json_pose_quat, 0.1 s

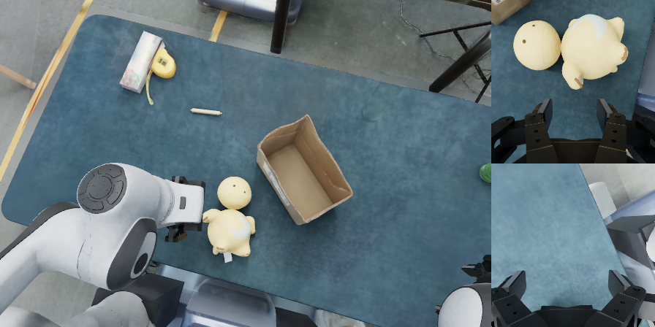R 279 -410 308, -3 -2 -100, -89 46 2, 85. L 304 124 193, 5 -19 -98, -98 -19 -1, 47. Camera 261 -17 943, 24 6 -97, 24 -97 0
{"right": {"position": [0.279, -0.410, 0.308], "rotation": [0.018, 0.518, -0.855, -0.001], "gripper": 0.085}, "left": {"position": [0.304, 0.124, 0.193], "rotation": [0.056, 0.767, -0.634, 0.079], "gripper": 0.047}}

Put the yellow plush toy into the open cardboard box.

{"right": {"position": [0.278, -0.415, 0.306], "rotation": [0.025, 0.507, -0.861, 0.001]}, "left": {"position": [0.303, 0.114, 0.168], "rotation": [0.066, 0.782, -0.615, 0.082]}}
